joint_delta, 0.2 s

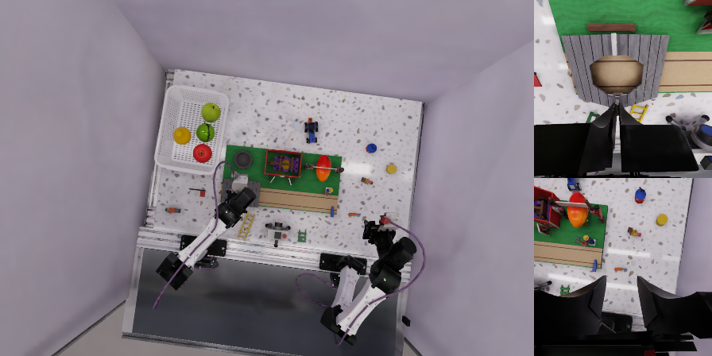R joints -27 48 62 -61 -27 -25, 208 -338 236, 74 11 -66, 15 -99 -1, 49. L joints -35 78 50 -46 -11 -35, 207 170 68, 33 0 -94, 2 -100 0, 5. Camera 274 52 1429, 4 1 -100, 13 -99 -1

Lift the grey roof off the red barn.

R500500500500500500499 L500500500500500500495
